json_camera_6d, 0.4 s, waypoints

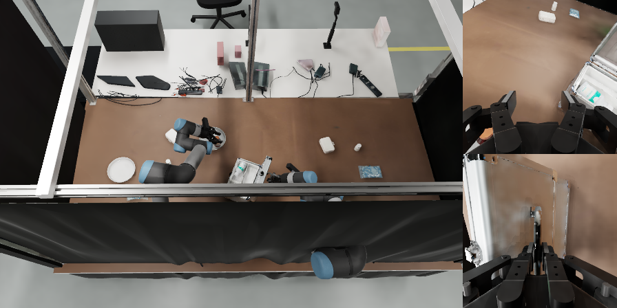R 231 156 1960, -65 11 76, 68 54 50, 10. L -74 -103 2097, 80 24 54, 20 75 -63, 58. Camera 2055, 0 -45 -89
{"right": {"position": [0.231, 0.156, 1.960], "rotation": [0.356, -0.834, 0.421, 0.675, 0.541, 0.501], "gripper": 0.010}, "left": {"position": [-0.074, -0.103, 2.097], "rotation": [0.561, -0.619, -0.550, 0.202, 0.747, -0.633], "gripper": 0.058}}

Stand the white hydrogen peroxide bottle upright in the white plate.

{"right": {"position": [0.231, 0.155, 1.960], "rotation": [0.356, -0.834, 0.422, 0.675, 0.541, 0.501], "gripper": 0.000}, "left": {"position": [0.006, -0.014, 2.101], "rotation": [0.700, -0.694, -0.170, 0.469, 0.626, -0.623], "gripper": 0.058}}
